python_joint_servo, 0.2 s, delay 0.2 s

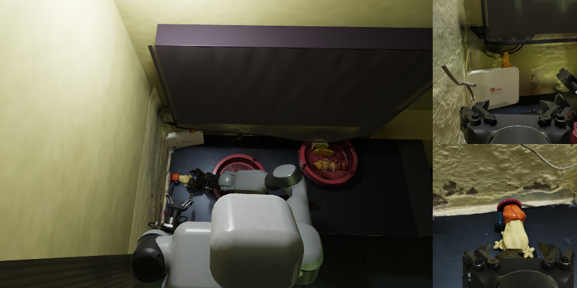R joints -10 80 -91 63 59 4 -1, 378 208 24, 15 73 -66, 99 -16 5, 87. L joints 112 -78 -31 -109 -4 -17 3, 298 208 204, 95 -16 -26, -16 -99 -1, 89. Camera 18 21 1540, 36 2 -93, 3 -100 -1
right.servo_j([-0.173, 1.395, -1.584, 1.097, 1.030, 0.070, -0.015])
right.gripper.move(0.087)
left.servo_j([1.947, -1.365, -0.539, -1.897, -0.076, -0.298, 0.052])
left.gripper.move(0.089)

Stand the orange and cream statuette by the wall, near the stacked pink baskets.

right.servo_j([-0.213, 1.409, -1.534, 1.052, 1.000, 0.066, -0.040])
